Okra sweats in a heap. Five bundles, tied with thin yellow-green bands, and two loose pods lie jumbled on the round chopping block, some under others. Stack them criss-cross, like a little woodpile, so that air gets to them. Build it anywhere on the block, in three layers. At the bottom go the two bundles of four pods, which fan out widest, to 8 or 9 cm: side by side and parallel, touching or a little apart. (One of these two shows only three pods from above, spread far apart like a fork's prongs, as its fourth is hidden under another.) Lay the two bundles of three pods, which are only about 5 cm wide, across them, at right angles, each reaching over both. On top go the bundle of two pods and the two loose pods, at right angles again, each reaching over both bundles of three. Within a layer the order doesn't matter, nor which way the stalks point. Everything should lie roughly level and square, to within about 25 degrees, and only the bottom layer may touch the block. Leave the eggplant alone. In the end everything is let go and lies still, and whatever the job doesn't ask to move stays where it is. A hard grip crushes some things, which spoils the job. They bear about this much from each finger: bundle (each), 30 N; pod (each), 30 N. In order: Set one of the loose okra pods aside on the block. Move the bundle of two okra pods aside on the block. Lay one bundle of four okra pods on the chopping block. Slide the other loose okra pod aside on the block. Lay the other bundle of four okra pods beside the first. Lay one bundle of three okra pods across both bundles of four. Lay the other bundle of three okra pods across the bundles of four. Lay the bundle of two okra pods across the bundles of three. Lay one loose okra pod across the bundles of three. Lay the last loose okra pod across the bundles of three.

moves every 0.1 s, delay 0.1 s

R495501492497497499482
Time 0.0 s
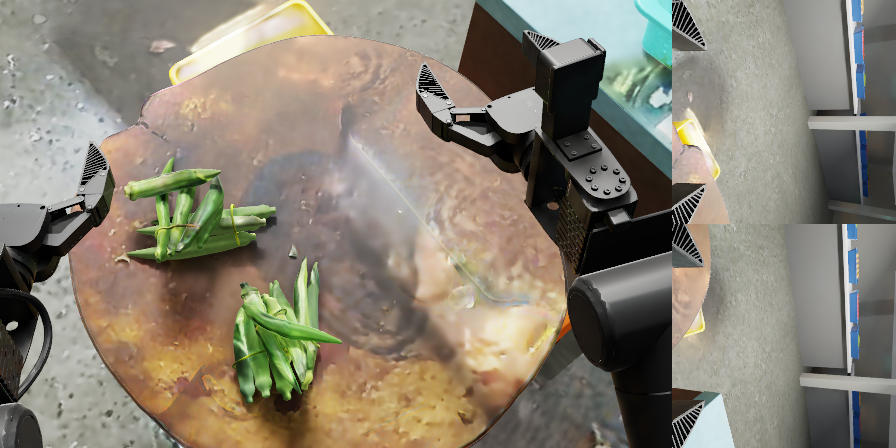C566 R537665374467528590594500534108e577659234 L430668349497529596600500503108e445660206

R490501483494495497482
R485499475491493496485
R480500470489491495493e524494513
R485496478493493496500e524493515
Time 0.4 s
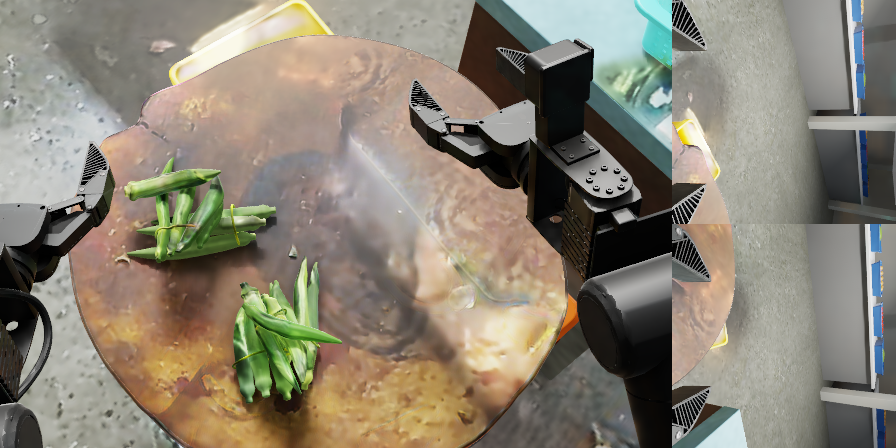C566 R530667364460543581590502544090e581658237 L430668349497529596600500503108e445660206

R488496479494492494500
R483500472491491494500
R485495480494493496500
R485496479494493495500
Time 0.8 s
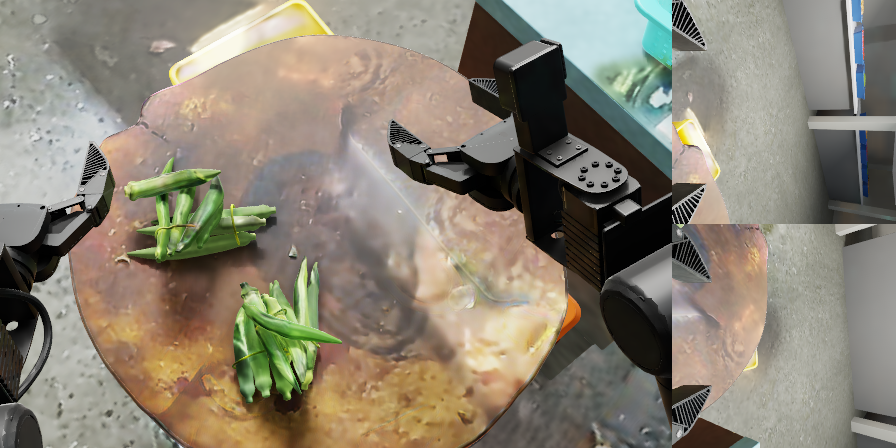C566 R525667355456553572586501552090e585657243 L430668349497529596600500503108e445660206

R483499473491491493500e499494524
R484496479494492495500e500494522
R487495482495493495500
R483499473492492493500
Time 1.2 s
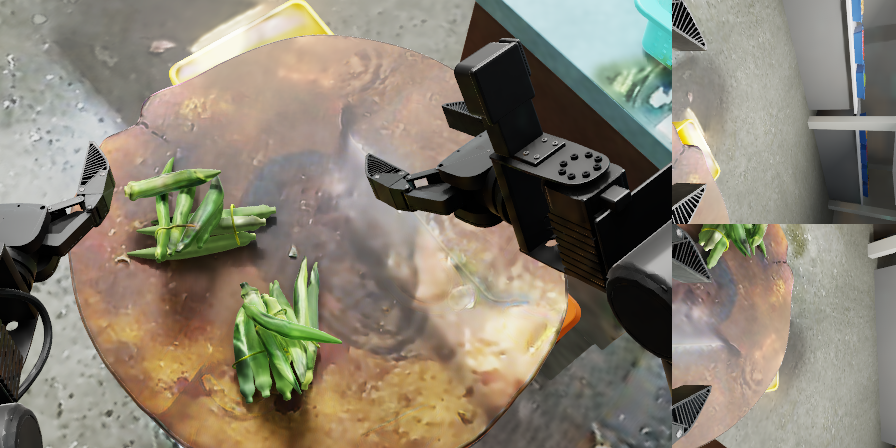C566 R517668345452564560579502561090e587653251 L430668349497529596600500503108e445660206

R491498480494493493500e525475539
R489499475492491491500e521471543
R486500471491490489500e511470544
R488500477493492491500e507474536
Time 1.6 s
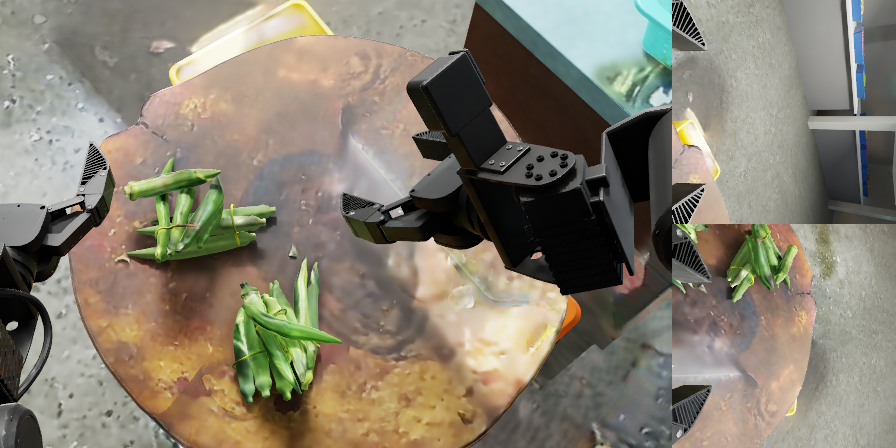C566 R512668335453574547572502569090e593645264 L430668349497529596600500503108e445660206

R487500477493492491500e504473534
R485502474492491490500
R488501481495493492500
R488501481496493492500e501470528
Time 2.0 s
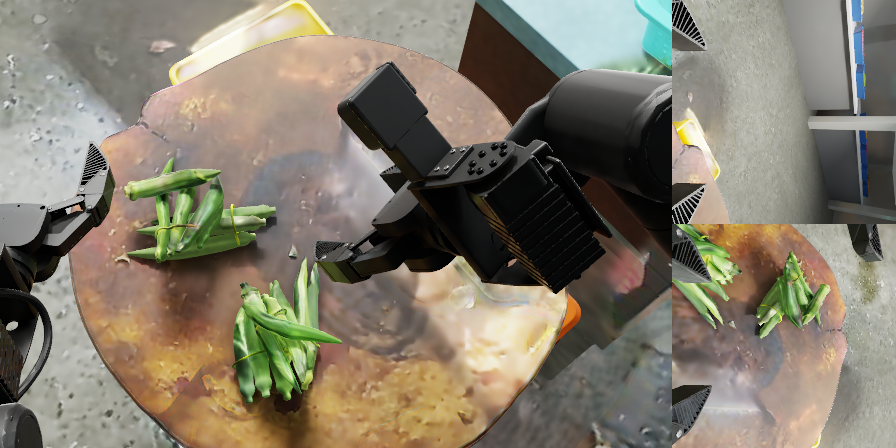C566 R505668323458585532563502577090e594634278 L430668349497529596600500503108e445660206

R485502473494492490500e497464532
R490501480496493491500
R489501481496493491500
R487501478495493491500
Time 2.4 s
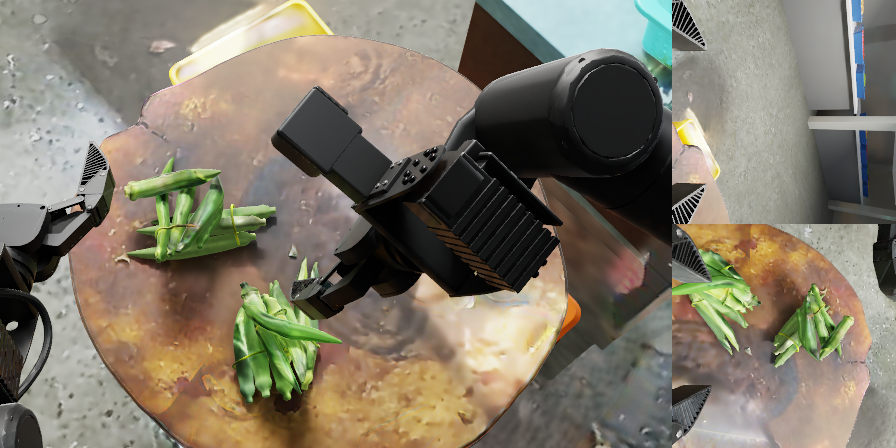C566 R500669315465591522557502582090e591624286 L430668349497529596600500503108e445660206

R486500479496493492500e484470522
R492500489498496496500e495472516
R496499494500496496500
R496500492499496495500
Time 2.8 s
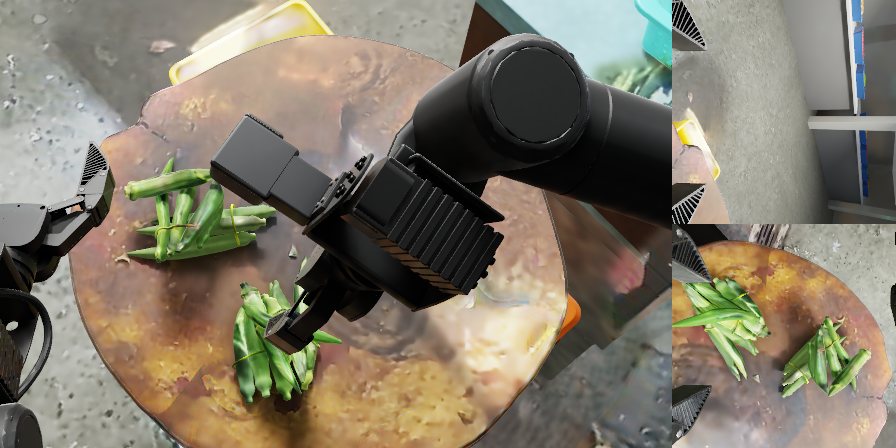C566 R496669308471594515550502586090e586616293 L430668349497529596600500503108e445660206

R493500489498496496500
R494500492499497497500e493478510
R496501493499498497500e495475510
R499499498501498497500
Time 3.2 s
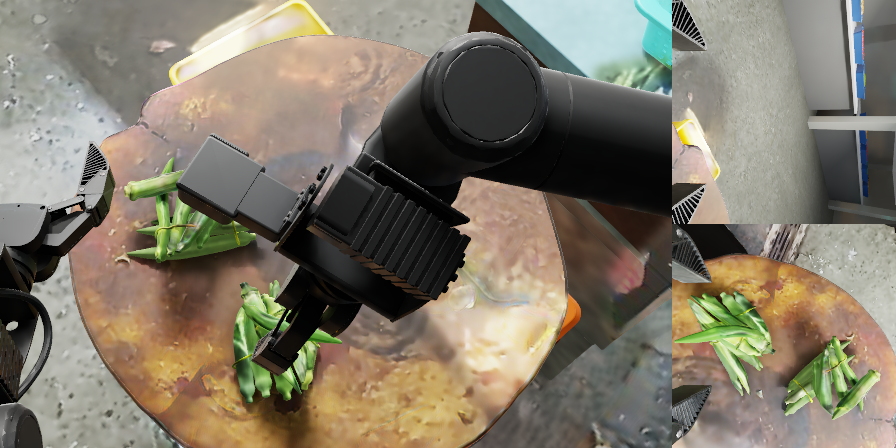C566 R493670304475596511546502589090e582610297 L430668349497529596600500503108e445660206

R498500495499498497500
R496500493499498497500
R496500495e493485506
R498500497e497486504
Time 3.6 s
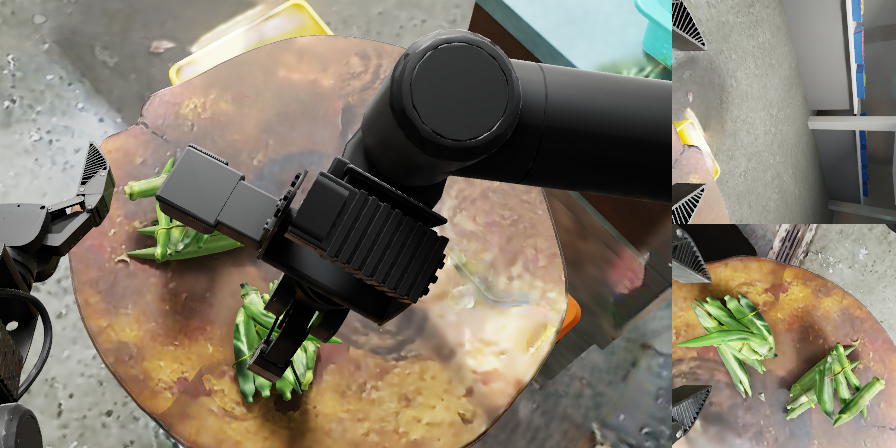C566 R492670301477597508544503590090e580607298 L430668349497529596600500503108e445660206

R501499502
hold
hold
hold
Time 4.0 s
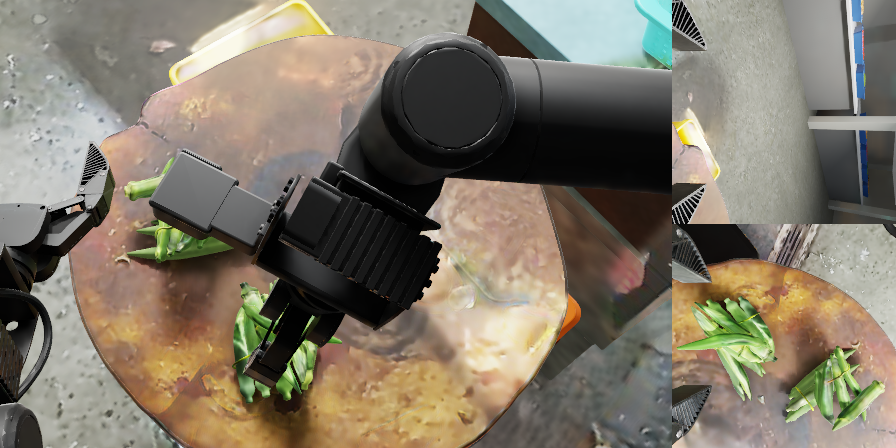C566 R492670302478597509544501590090e580604299 L430668349497529596600500503108e445660206

R499503501500499499460
R498505501500499498460
R497507501500499498460
R497507501500498499471
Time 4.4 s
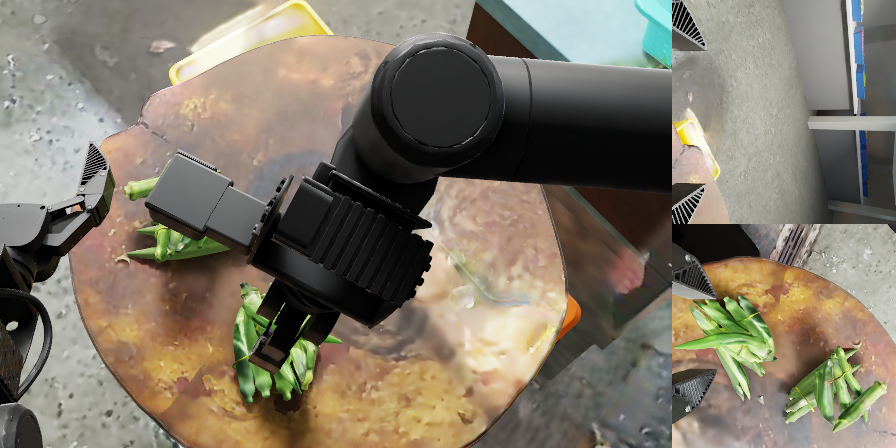C566 R491672303480597509543500590048e578604299 L430668349497529596600500503108e445660206

R497507500500498499483e494496502
R497507499499499498491e493495502
R497506502
R497507501500498498500
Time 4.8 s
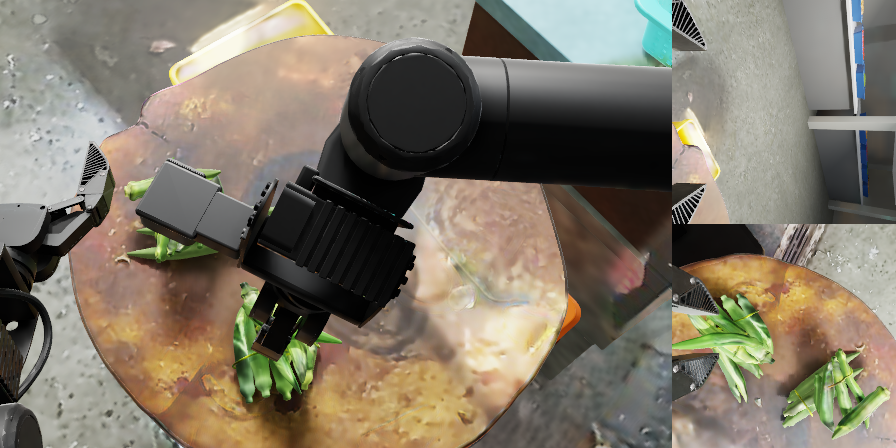C566 R490674303481598508542500591036e576603300 L430668349497529596600500503108e445660206

R498506500
R498506499
R499507500
R499508499
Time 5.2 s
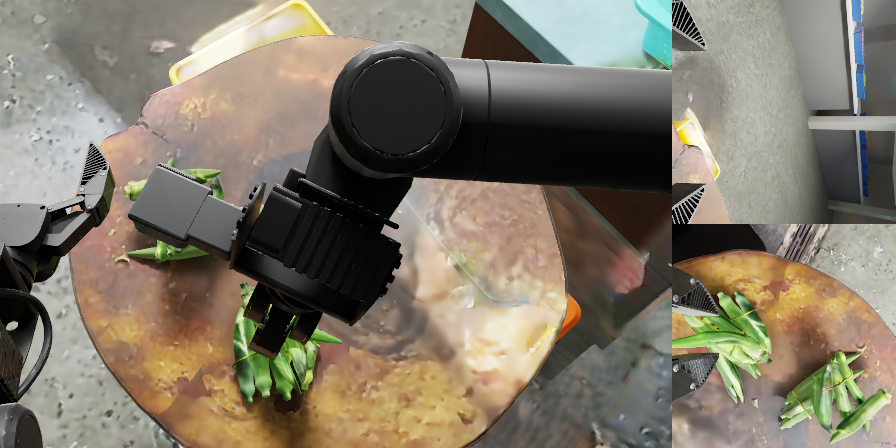C566 R489676303482598509540499591036e574604300 L430668349497529596600500503108e445660206

R498508499
R498508499
R498508499
R498507499
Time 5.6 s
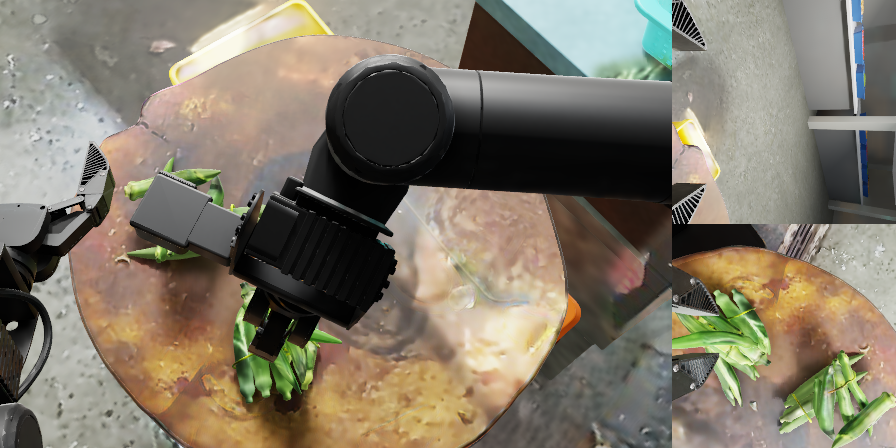C566 R489680304482598509540499591036e573606299 L430668349497529596600500503108e445660206

R498507499500499499500
R498507500e496499500
R498508499
R499507501
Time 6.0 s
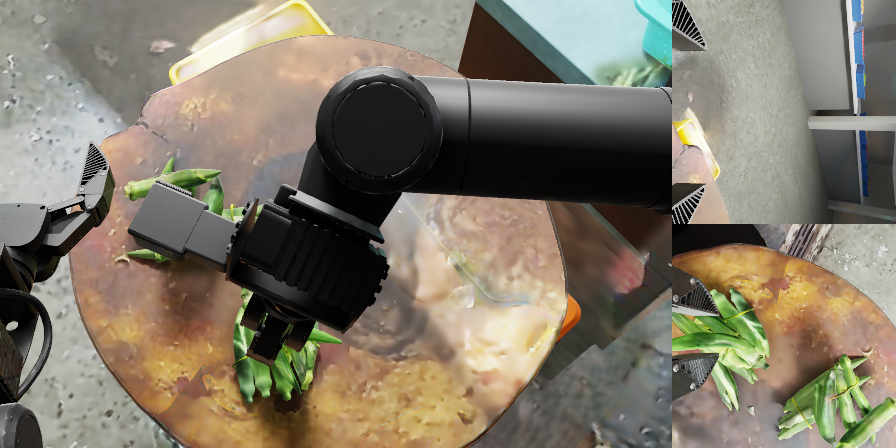C566 R488683304483598509540499592036e572607299 L430668349497529596600500503108e445660206

R499508500
R499508499
R498508499
R498508499
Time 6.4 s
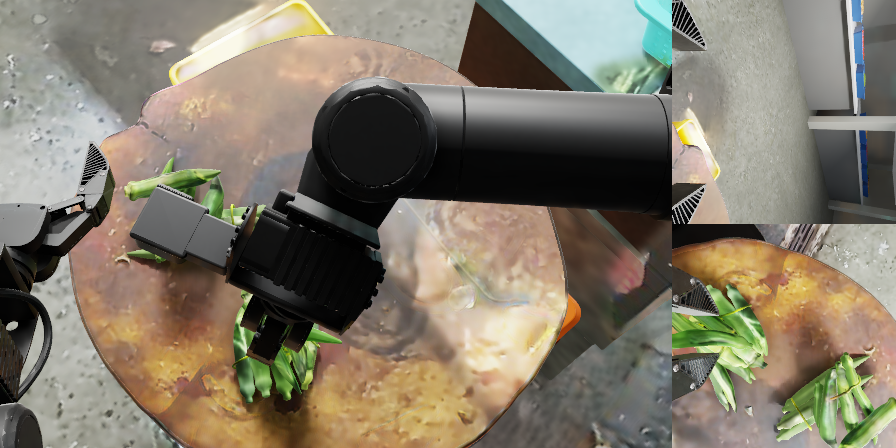C566 R488685304483598509540499592036e571608299 L430668349497529596600500503108e445660206

R499507499
R499504499
Re497496501
Re498496501
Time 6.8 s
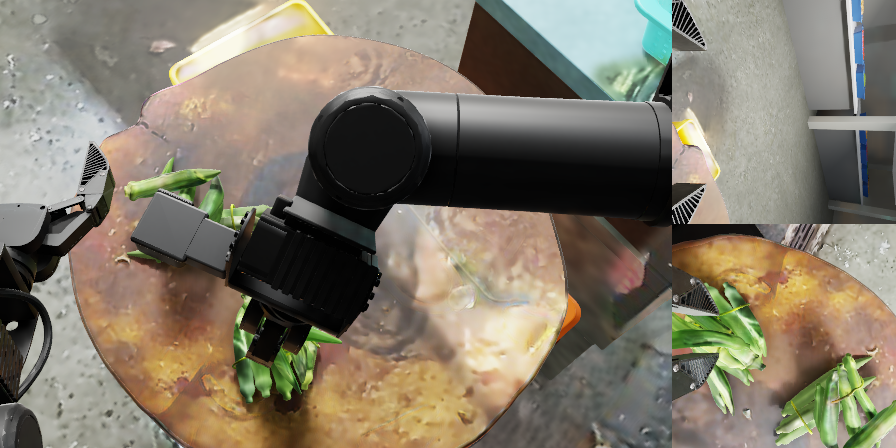C566 R487687304483598508540499592036e571609299 L430668349497529596600500503108e445660206

hold
hold
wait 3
R500500499500499499494
R500500499500499499494
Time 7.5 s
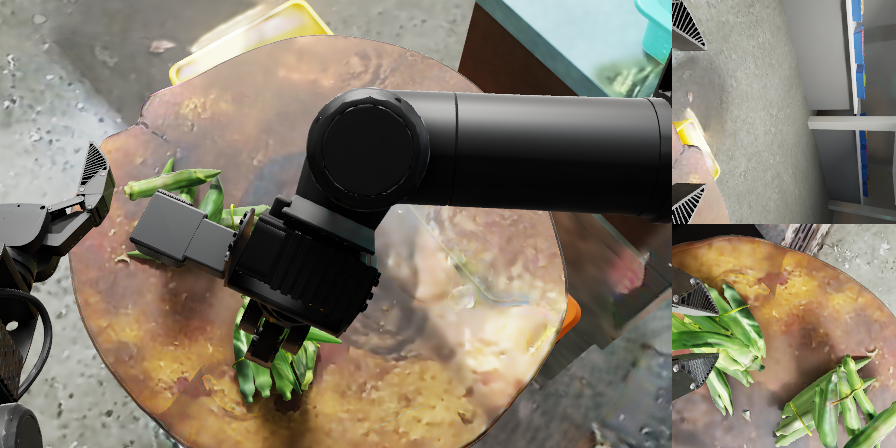C566 R487687304484598508539499592035e570608299 L430668349497529596600500503108e445660206

R500499499500500500488
R500500500500500500488
R500500500500500500488
R500500500500500500488
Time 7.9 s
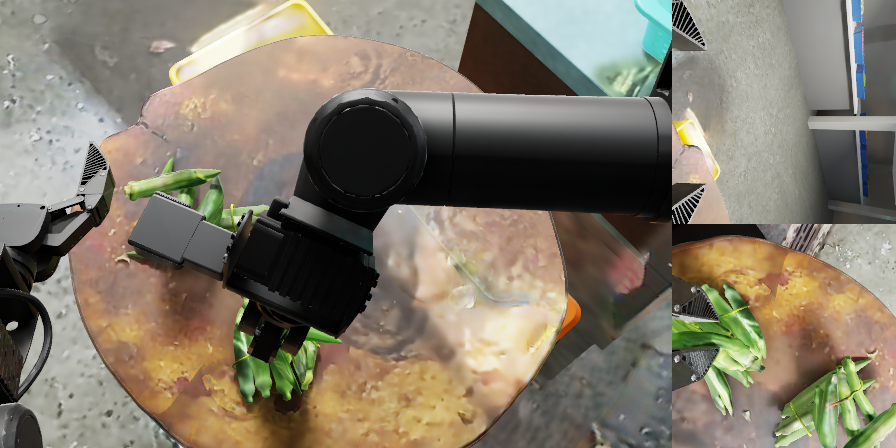C566 R487687304484598508539499592021e570608299 L430668349497529596600500503108e445660206

R500500500500500500489
R500500500500500500490
R500500500500500500492
R500500500500500500493
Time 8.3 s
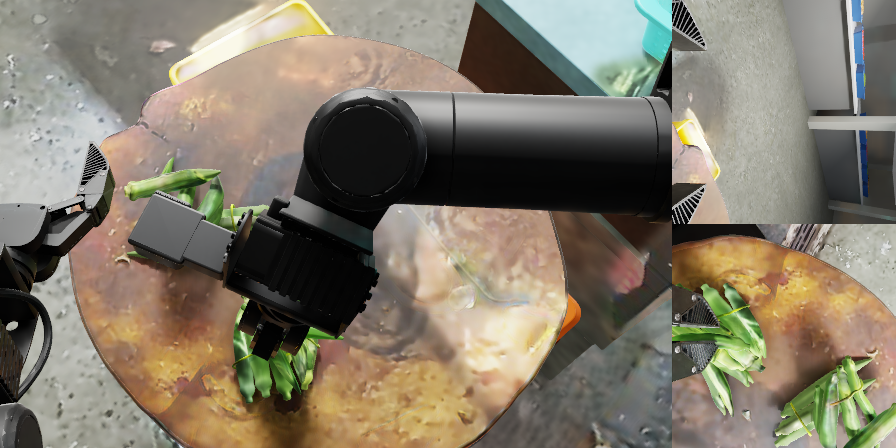C566 R487687304484598508539499592013e570608299 L430668349497529596600500503108e445660206

R500500500500500500495
R500500500500500500495
R500493500500500500504
R500486500
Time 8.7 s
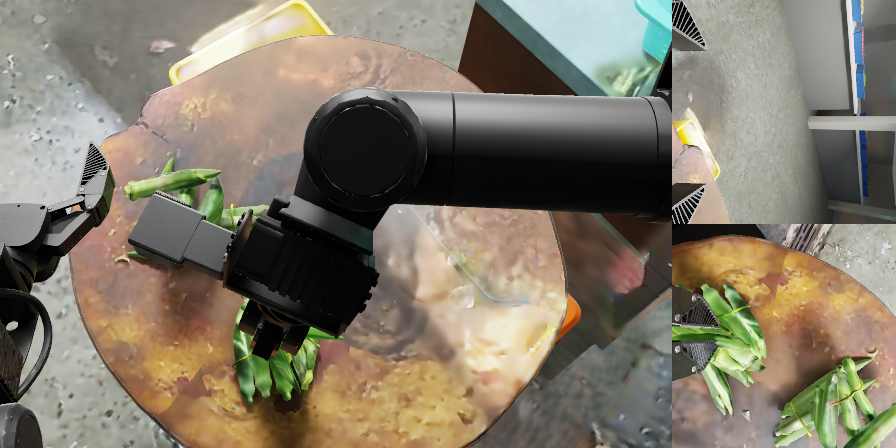C566 R487685303484598508539499592012e570606299 L430668349497529596600500503108e445660206

R500477501
R500473502
R500483503
R500494503
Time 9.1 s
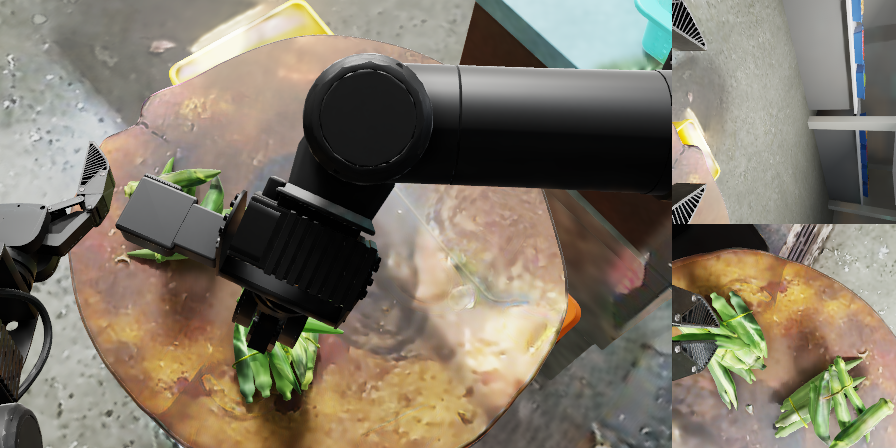C566 R487678304483598508539499592012e571603300 L430668349497529596600500503108e445660206

hold
hold
R513503496501504502500
R524506492502508505500
R532511487502509506500
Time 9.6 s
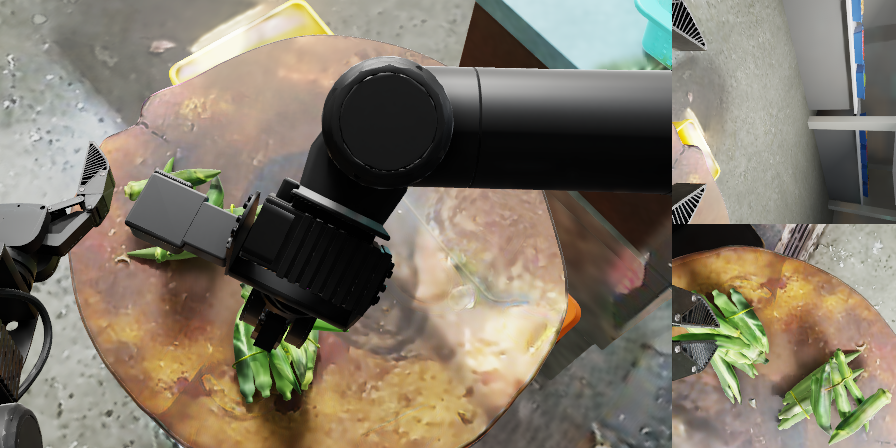C566 R492679303481597512544498590012e578605298 L430668349497529596600500503108e445660206

R532512486502509507500
R533513485502509507500
R523509489501506504500
R519515489501505503500
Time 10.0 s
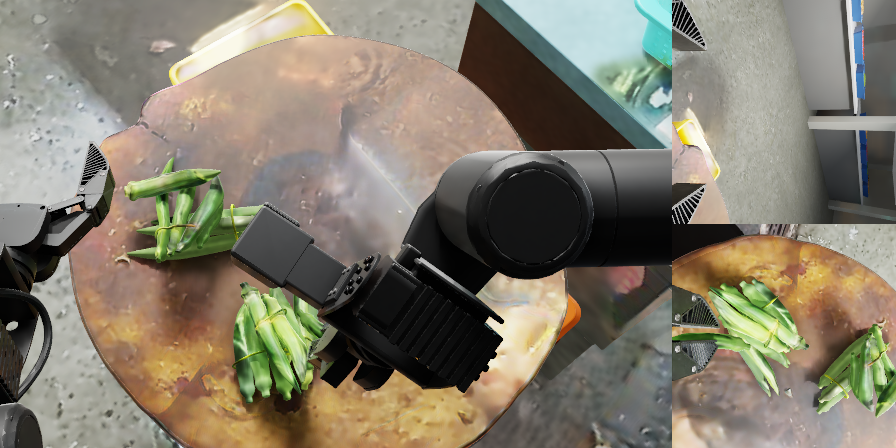C566 R503683297475595518554499584012e597611291 L430668349497529596600500503108e445660206

R519522493502506504500
R523528488501506504500
R516519491500505503500
R509519492
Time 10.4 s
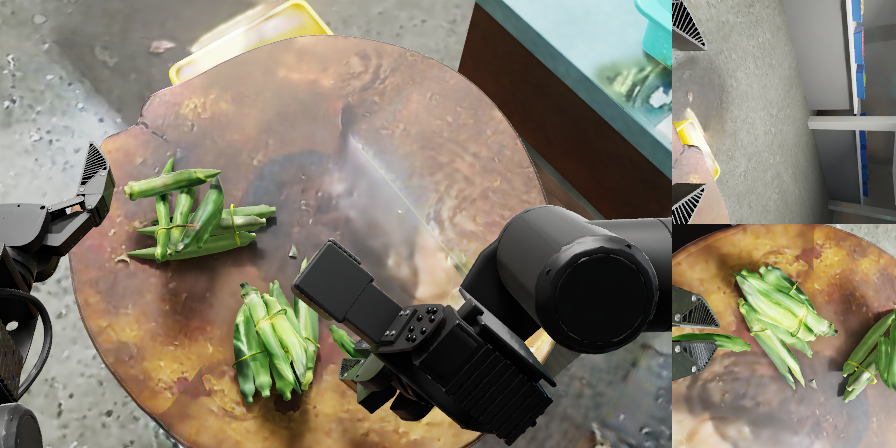C566 R510691295471593523561499579012e606616284 L430668349497529596600500503108e445660206

R502519498
R502519498
R501516498
R500513498
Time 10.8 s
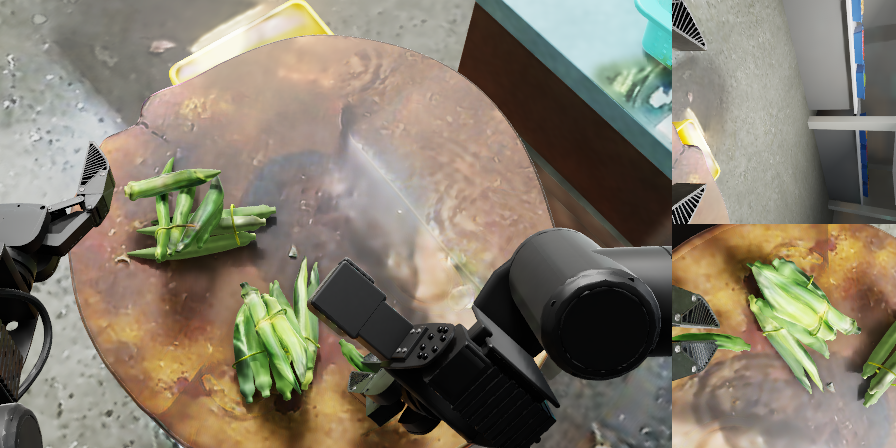C566 R511698295471593523561499579012e607618282 L430668349497529596600500503108e445660206

R500510498
R500509499
R500508499
R499508499
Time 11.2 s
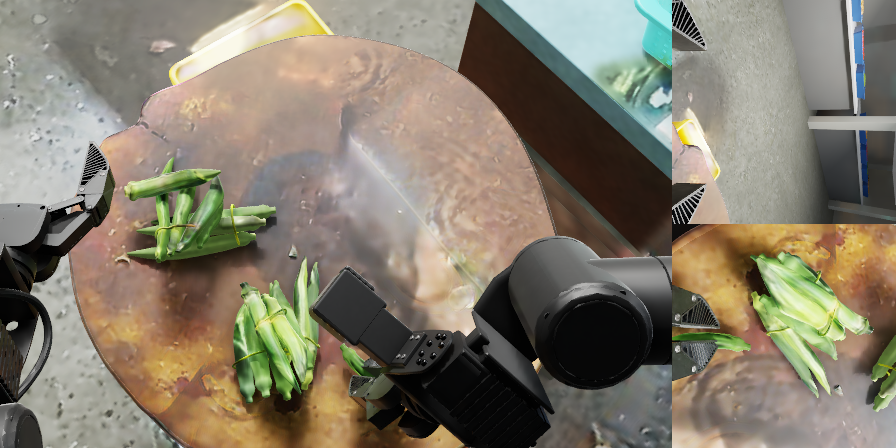C566 R511702294471593523562500579012e607620281 L430668349497529596600500503108e445660206

R499508499
R500506499
R500503499
hold
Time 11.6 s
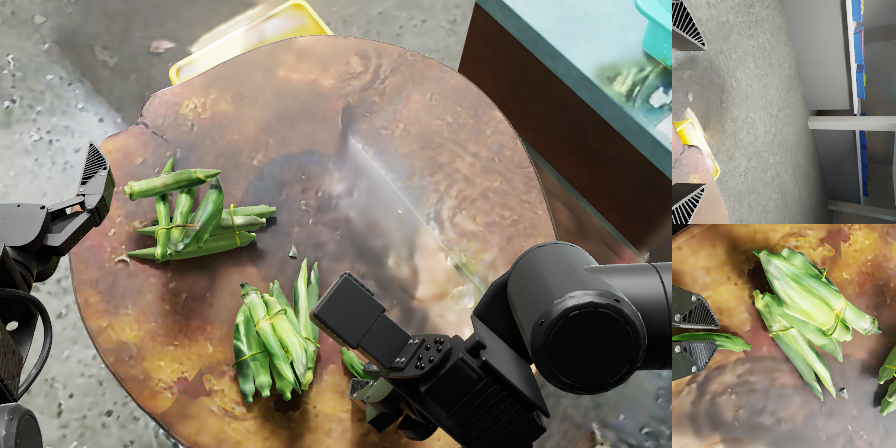C566 R511704294471593523561500579012e607620281 L430668349497529596600500503108e445660206

hold
hold
R499500499501500500540
R500499499501500500540
R501487497500500500532
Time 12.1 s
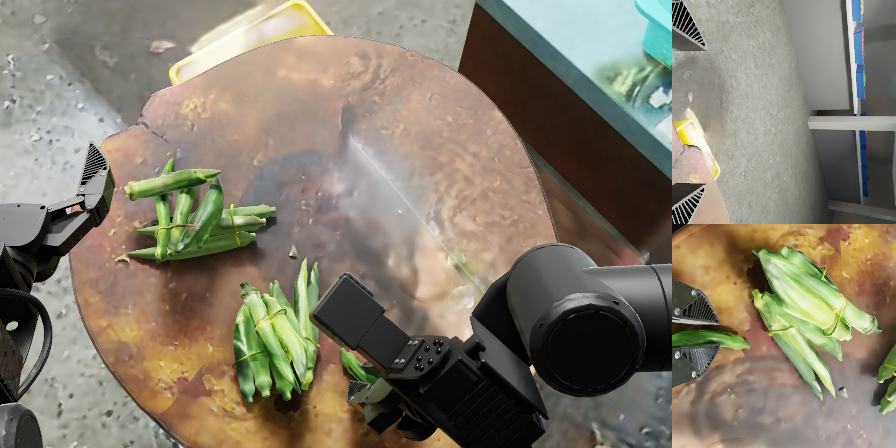C566 R511704294471593523561499579038e607620281 L430668349497529596600500503108e445660206

R503476498500500500514
R504459501501500500505
R505449500
R494450506500505498500
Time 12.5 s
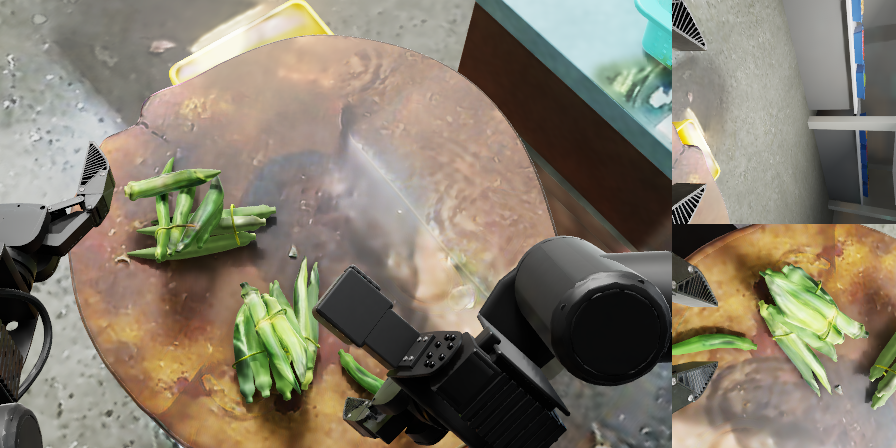C566 R513690291472593522562500579052e606616283 L430668349497529596600500503108e445660206

R485456511497511496500
R473472515496513495500
R469487519495514494500
R468496516494514494500
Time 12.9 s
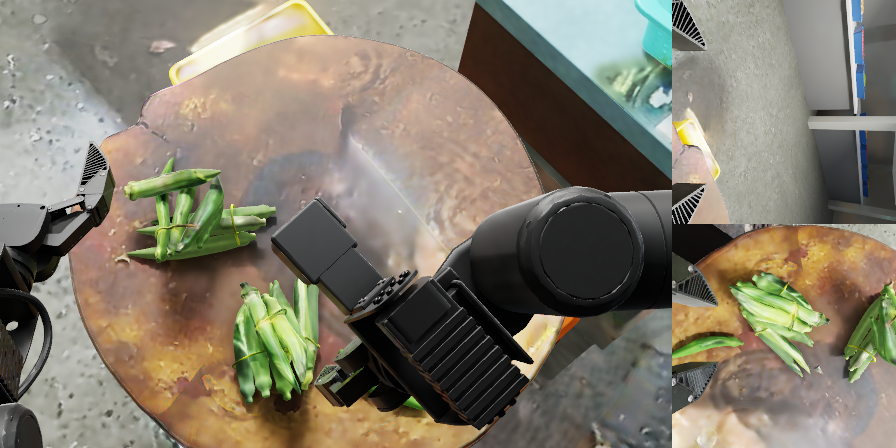C566 R505678296483597518575501566052e596612291 L430668349497529596600500503108e445660206

R468498516494515494500e455485519
R471500514493514495500e459480517
R476499517495511495500
R482501513496509496500
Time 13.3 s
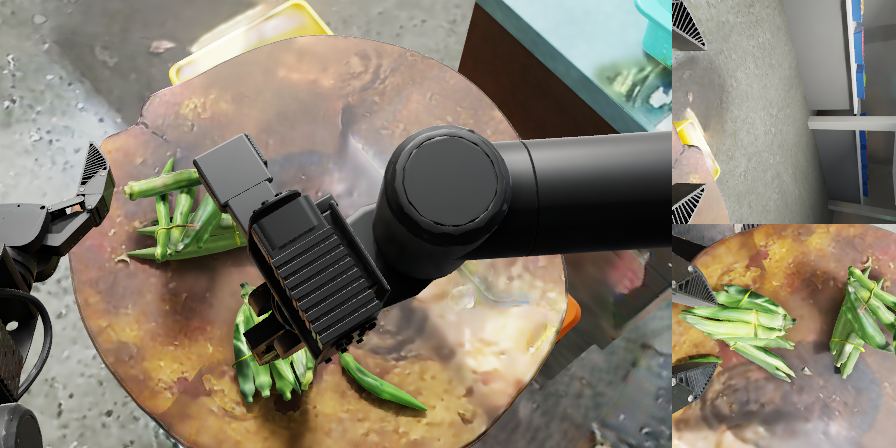C566 R493678302493599510587501549052e580609297 L430668349497529596600500503108e445660206

R487505508497507498500
R491508505498505498500e486483506
R493508503498504498500e487479507
R496504508500502498500
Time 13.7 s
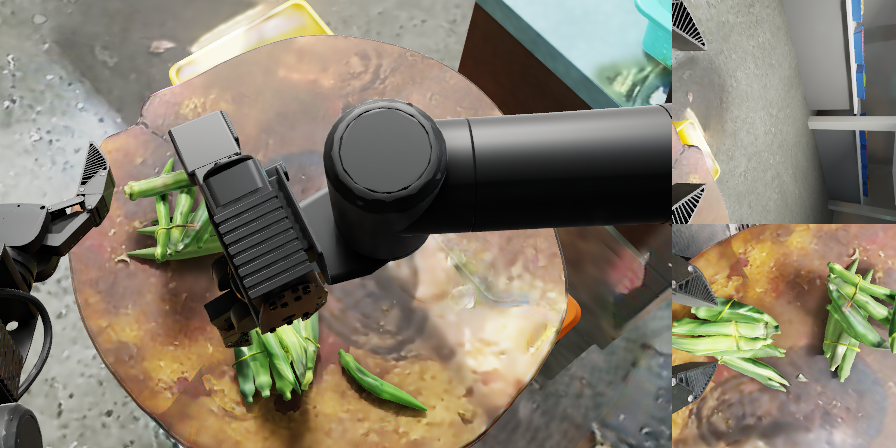C566 R488681305496600506591501542052e573606299 L430668349497529596600500503108e445660206

R496504505499502499500
R496505502499502499500e491488503
R496505501499502499500e491486503
R498503505500502498500
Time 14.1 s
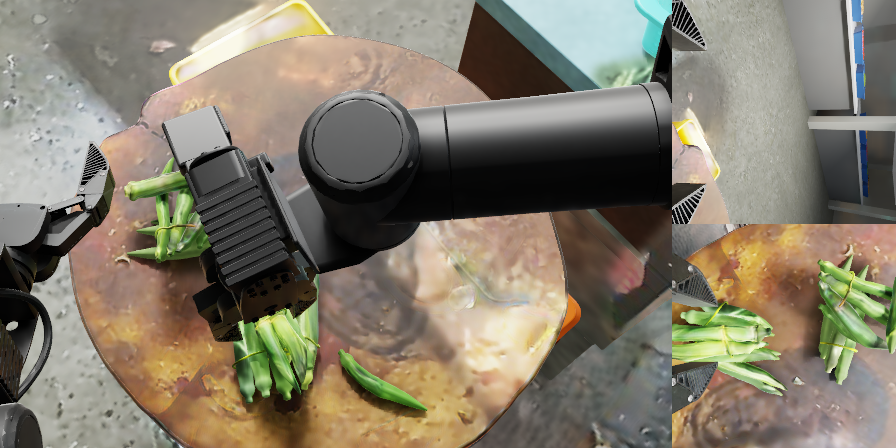C566 R486683306497600504592501539052e569602301 L430668349497529596600500503108e445660206

R498503504
R499501501
Re498495501
Re499495501
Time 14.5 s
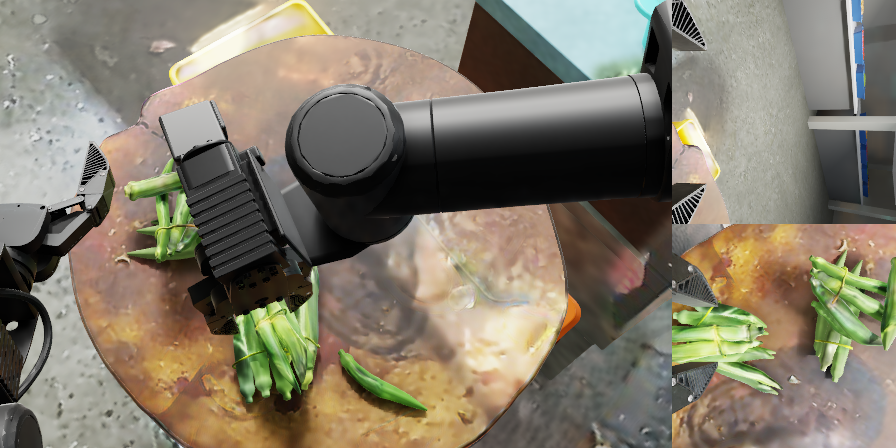C566 R486684306497600503593501538052e568601301 L430668349497529596600500503108e445660206

hold
hold
hold
hold
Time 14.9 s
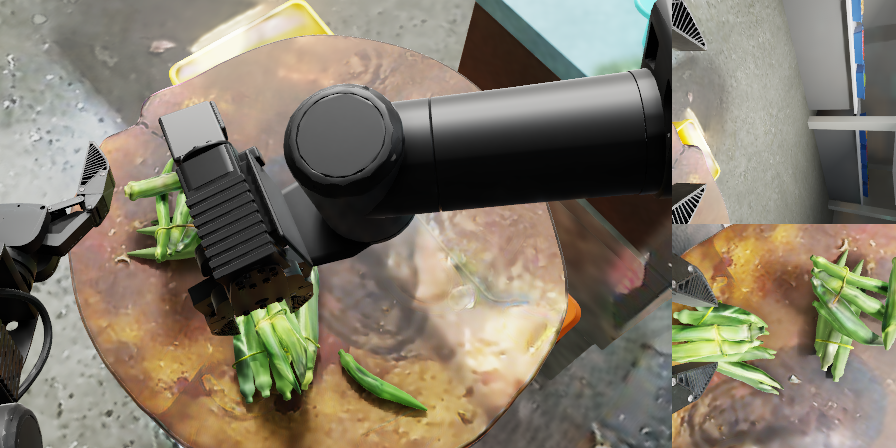C566 R486684307498600504593501538052e567600301 L430668349497529596600500503108e445660206

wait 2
R500503501
R500506501
R500508501
R500509500
R501509500
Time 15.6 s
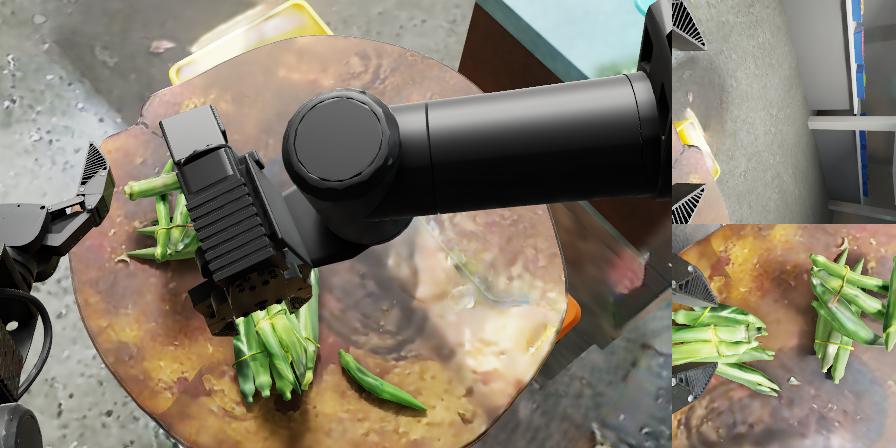C566 R485686307498600504593501538052e567600301 L430668349497529596600500503108e445660206

R501509500e498497500
R501509500e497497501
R501507502500501500500
R500507502
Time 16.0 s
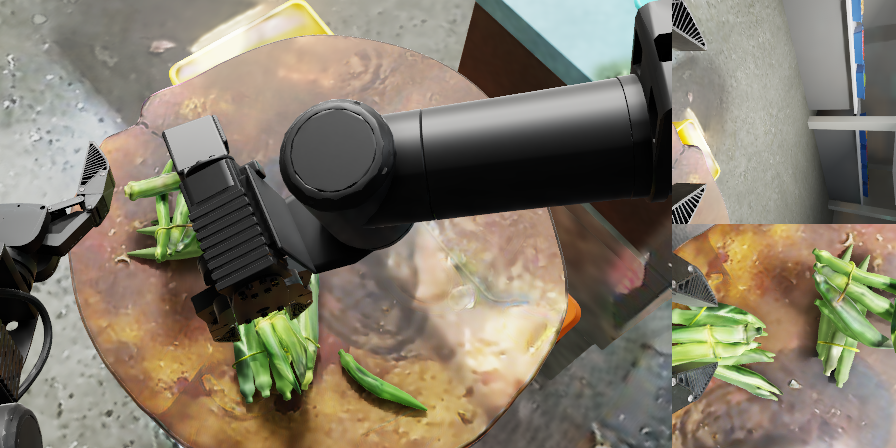C566 R486689307497600503593501538052e566600301 L430668349497529596600500503108e445660206

R500508501
R501509500
R501509500
R501509501
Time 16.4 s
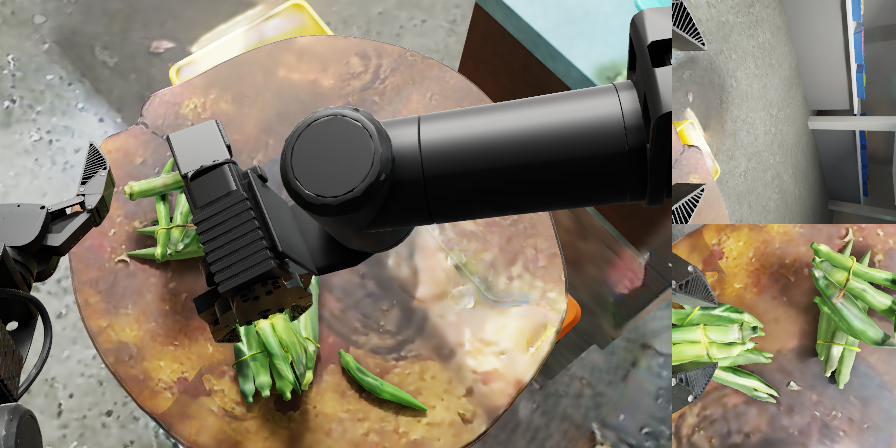C566 R486693307497600503593501537052e566602301 L430668349497529596600500503108e445660206

R500506501
R500503500
hold
hold
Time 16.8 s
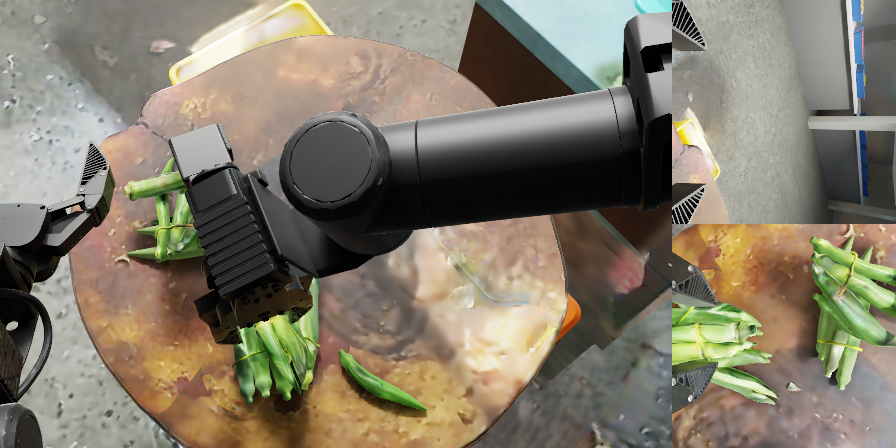C566 R485694307497600503593501537052e565602301 L430668349497529596600500503108e445660206

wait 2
R501501500499500499494
R501501500499500499494
R500500500500500500488
R500500500500500500488
R501500500500500500488
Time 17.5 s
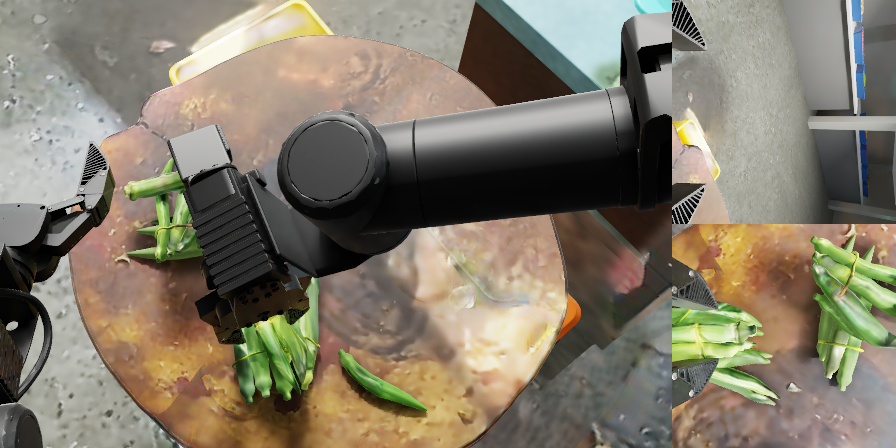C566 R485694307498600503593501537041e565602301 L430668349497529596600500503108e445660206

R501500501500500500488
R500500500500500500488
R500500500500500500488
R500500500500500500494
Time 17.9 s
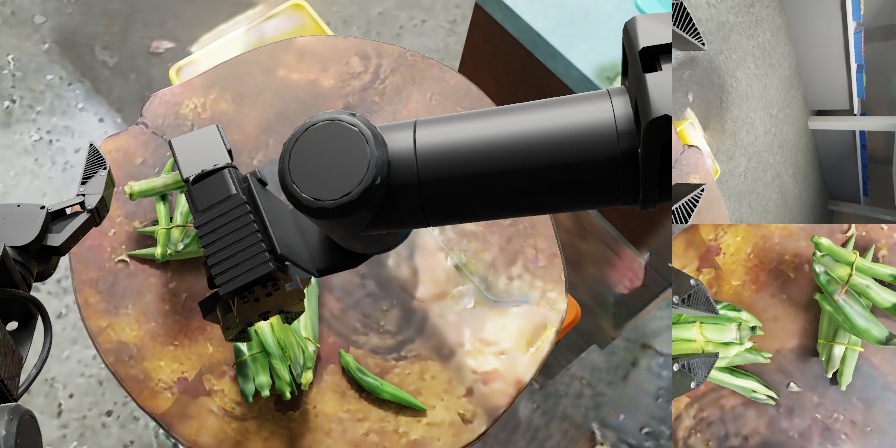C566 R486694307498600503593501537034e565602301 L430668349497529596600500503108e445660206

R500500500500500500494
R500493500500500500494
R500486500500500500504
R499477501
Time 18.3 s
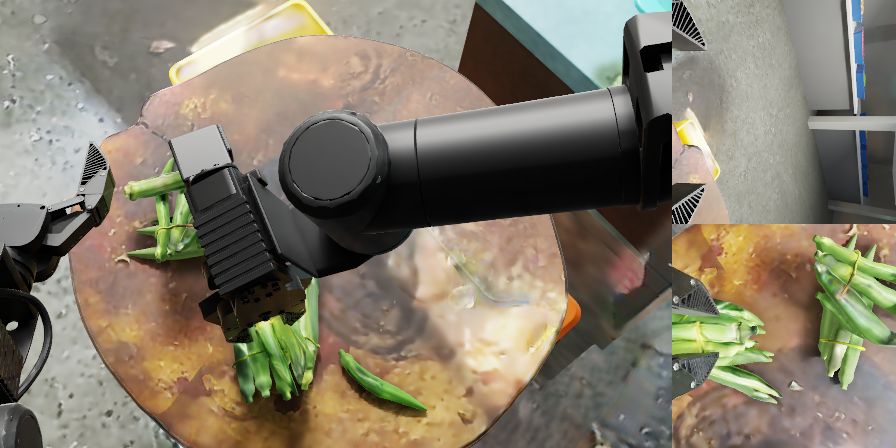C566 R486691306498600502593501537034e566601301 L430668349497529596600500503108e445660206

R498471502
R498481502
R498492502
hold
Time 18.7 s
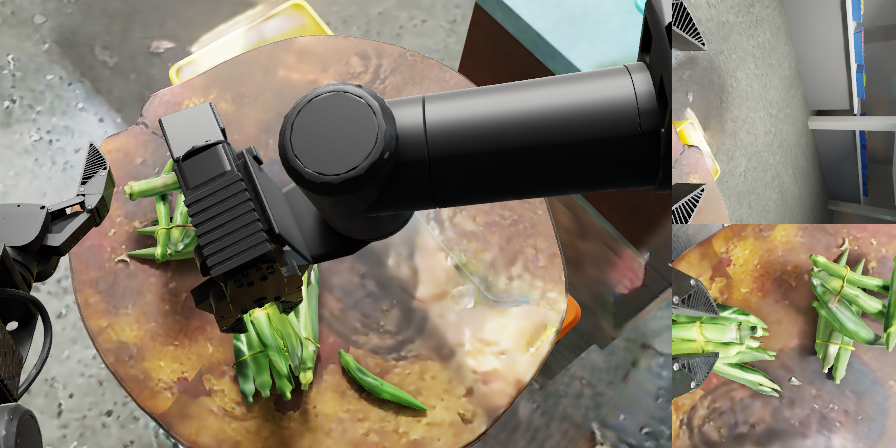C566 R486685307498600503593501537034e567598301 L430668349497529596600500503108e445660206

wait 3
R502500513503500500500
R505502525506500499500
R508504534509500499500
R508505535510499499500
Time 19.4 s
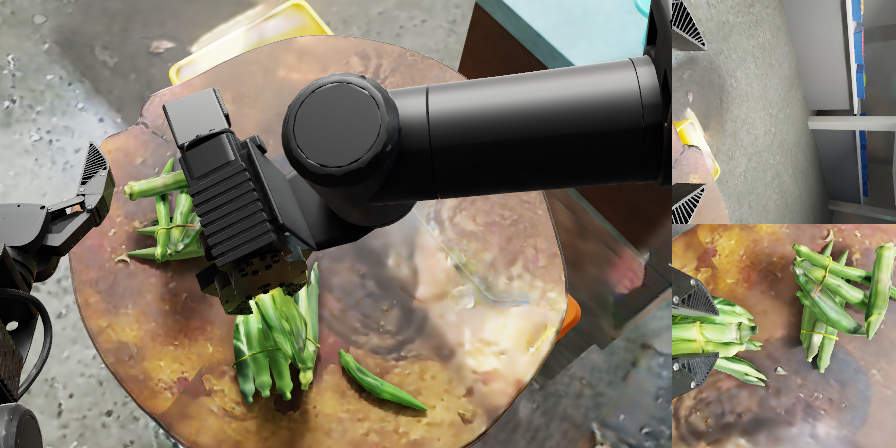C566 R487685315499599510593497537034e567597302 L430668349497529596600500503108e445660206

R508504535509499499500
R508504536509500499500
R508504537510500499500
R508505535509499498500
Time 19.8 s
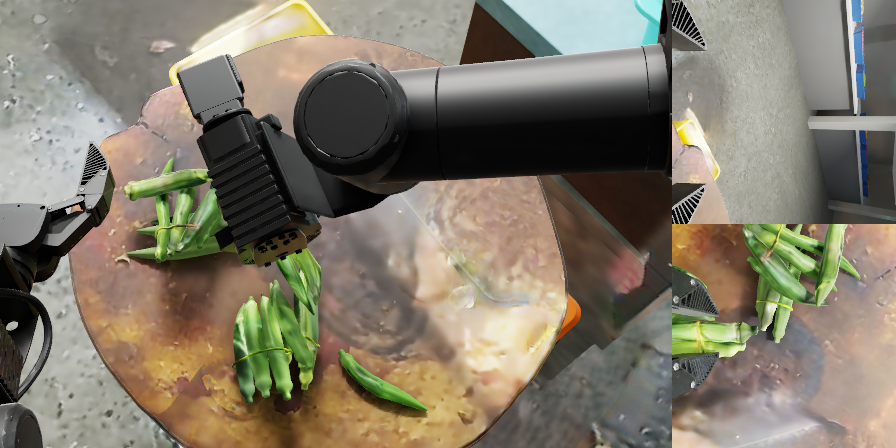C566 R491687330500597524592491537034e567596302 L430668349497529596600500503108e445660206

R508505535509499498500
R507505536510498499500
R508505534509498499500
R508508533509499498500
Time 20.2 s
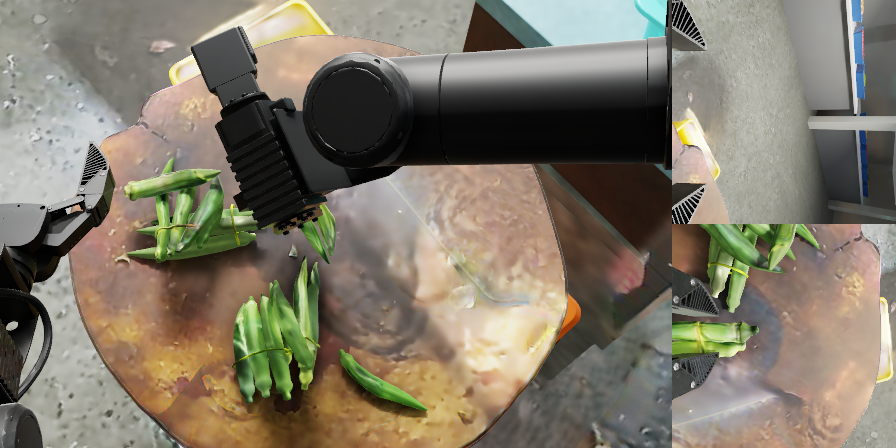C566 R494689345501593537591484537034e567596302 L430668349497529596600500503108e445660206

R507510533509498499500
R506512528508498499500e498511498
R506509518505499499500e499511498
R502514507
